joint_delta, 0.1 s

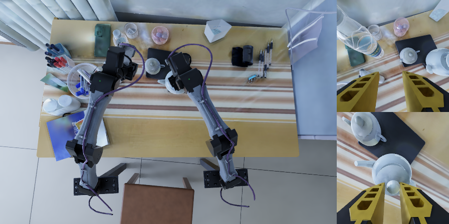R joints 24 133 131 -74 0 -1, 462 -104 130, 23 10 -97, 42 -91 0, 23. L joints -20 130 131 -57 2 3, 530 107 182, 51 -23 -83, -40 -92 0, 40. Camera 225 -36 1173, 9 -1 -100, -5 -100 1

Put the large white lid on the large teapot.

R503506488518501503477 L500500500500500500501
